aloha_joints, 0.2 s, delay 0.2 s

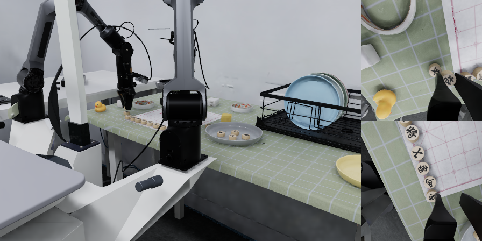R joints 35 109 -57 7 32 -33, 286 -89 50, 9 16 -98, 88 -48 0, 38. L joints -15 112 -62 -1 41 7, 328 195 42, 1 -1 -100, -44 -90 0, 23. Camera -567 -676 372, 79 54 -30, 57 -82 0
[-0.263, 1.952, -1.074, -0.021, 0.718, 0.116, 0.23, 0.616, 1.903, -0.990, 0.116, 0.552, -0.580, 0.38]

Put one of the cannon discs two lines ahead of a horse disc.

[-0.395, 2.062, -1.293, -0.005, 0.835, -0.024, 0.16, 0.492, 2.010, -1.230, 0.046, 0.771, -0.605, 0.39]
